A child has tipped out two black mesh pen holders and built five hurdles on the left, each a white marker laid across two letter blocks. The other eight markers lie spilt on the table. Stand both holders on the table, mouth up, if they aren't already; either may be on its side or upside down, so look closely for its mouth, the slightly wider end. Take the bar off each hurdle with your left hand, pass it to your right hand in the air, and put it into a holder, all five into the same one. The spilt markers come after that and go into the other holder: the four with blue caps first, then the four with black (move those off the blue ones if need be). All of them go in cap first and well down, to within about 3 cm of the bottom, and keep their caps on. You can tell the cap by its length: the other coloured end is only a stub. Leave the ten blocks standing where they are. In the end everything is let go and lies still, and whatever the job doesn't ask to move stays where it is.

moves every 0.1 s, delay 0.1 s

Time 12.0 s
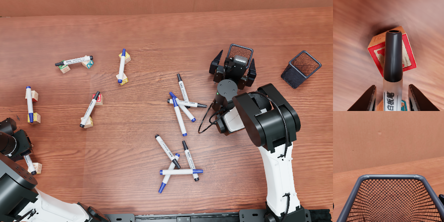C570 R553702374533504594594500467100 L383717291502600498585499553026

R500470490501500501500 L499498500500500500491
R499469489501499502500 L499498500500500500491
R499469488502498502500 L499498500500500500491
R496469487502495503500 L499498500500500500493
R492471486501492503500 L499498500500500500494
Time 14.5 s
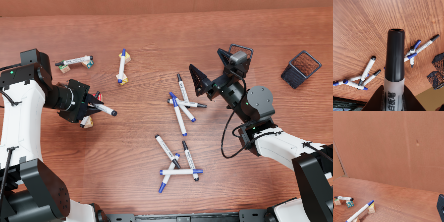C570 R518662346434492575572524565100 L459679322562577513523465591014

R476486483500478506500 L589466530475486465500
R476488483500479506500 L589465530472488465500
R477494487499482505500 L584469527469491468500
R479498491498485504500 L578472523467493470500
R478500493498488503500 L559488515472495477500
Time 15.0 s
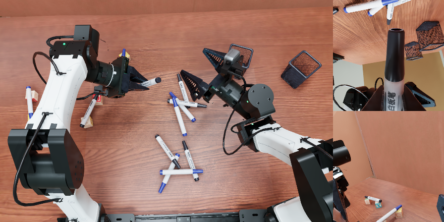C570 R510659343421487560556526579100 L490674334584554499504495600014

R478499493498489503500 L543502506476496482500
R481500495499491502500 L524507500484498488500
R485502497499494502500 L515510497490499491500
R487507498498496501500 L510506495494500493500
R488510498497497501500 L509501494495501494500
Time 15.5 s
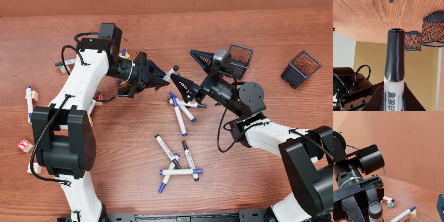C570 R503661341417486554549527583100 L496679337589545496500508600014

R491510499497498501500 L509496495497501495500
R492508500 L508495495498502495500
R495510499497500501500 L508495495498502495500
R498512499497500500500 L508495495498502495500
R499511499497500500500 L508495496499502495500
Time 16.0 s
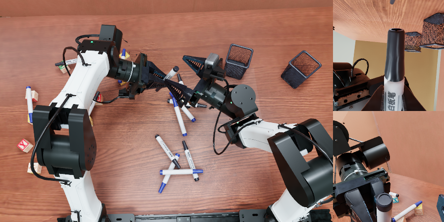C570 R500665341416487552547528583100 L496679337589545496500509600014

R499511499 L508495496499502496500
R500509498 L508495496498502496500
R501507498 L508495496499502496500
R501505498 L508495496499502496500
R502506499497501500500 L508494496499502496500
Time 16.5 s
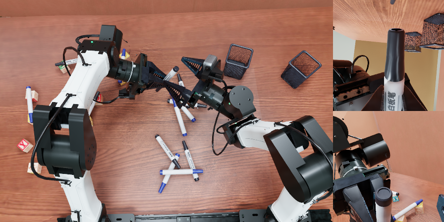C570 R499666341416487552547528584100 L496679337589545496500509600014

R502505499497501500500 L508494496499502496500
R502506498497501500500 L508494496499502496500
R502505498 L508494496499502496500
R501506498 L508494496499502496500
R502505498 L507495497499501496500
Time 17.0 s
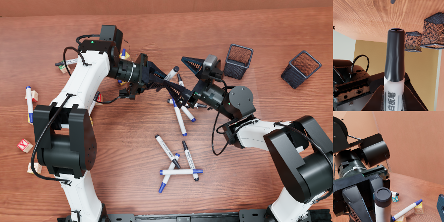C570 R499666341416487552547528583100 L497679336590544495501510600014

R502506498 L505496498500501497500
R502506498 L502498499
R502506498 L501499499
R502506498
R502506498
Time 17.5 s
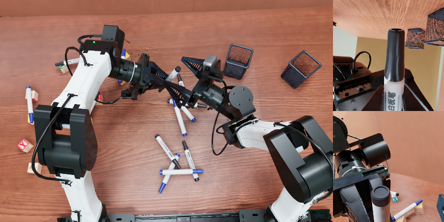C570 R499666341416487552548528583100 L498678336591542494501510599014

R502506498
R501504498
hold
hold
hold
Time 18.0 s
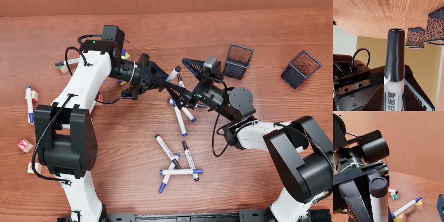C570 R500668340416489553548530582100 L498678336591541494502510599014

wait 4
R498498500
R496496500
R495495501
R494493501
R496491502
R498490502503500501500
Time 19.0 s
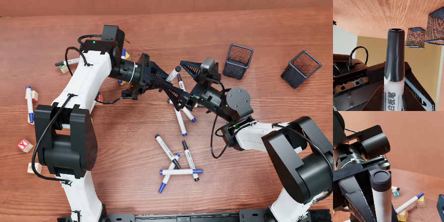C570 R498669339416491553548532582100 L498678336591541494502510599014

R499489503503500501500
R499490503503500501500
R499489503503500501500
R499489503503500501500
R499489503503500501500
R499489503504500501500
R500489503504500501500
R499490503503500501500
R499490503503500501500
R499489503503500501500
R500489503503500501500
R500489503503500501500
R500489503503500501500
R499489503503500501500
R499489503503500501500
R500490502503500501500
R500492502503500501500
